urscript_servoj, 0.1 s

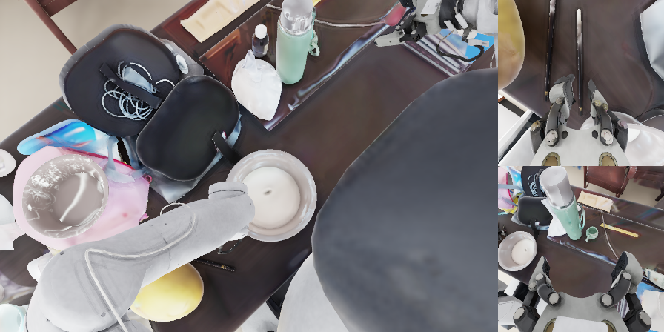R joints -103 -51 146 -122 -11 -29 80, 352 -442 321, 75 31 -59, 38 -93 -2, 121. L joints -12 -83 47 -101 -149 25 55, 308 124 39, 12 28 -95, 77 -63 -9, 22. Camera 196 79 945, 17 -16 -97, -68 -74 0
servoj([-1.8026, -0.8877, 2.5447, -2.1226, -0.1958, -0.4989, 1.4021]) # right
rq_move(0) # right
servoj([-0.2020, -1.4571, 0.8269, -1.7644, -2.5918, 0.4357, 0.9562]) # left
rq_move(207) # left

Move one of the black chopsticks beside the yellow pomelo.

servoj([-0.1948, -1.4637, 0.8255, -1.7568, -2.5970, 0.4328, 0.9597]) # left
rq_move(209) # left
